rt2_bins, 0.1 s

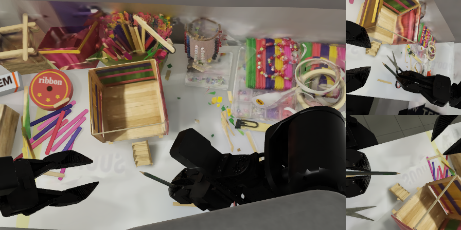R 227 37 120, 4 52 -86, 90 -39 -19, 7. L 237 198 175, 30 -74 -60, -93 -37 -1, 37. Camera 153 36 897, 28 2 -96, 6 -100 0

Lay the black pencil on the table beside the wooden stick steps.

0 128 133 129 118 124 147 255 127 117 121 129 129 115 168
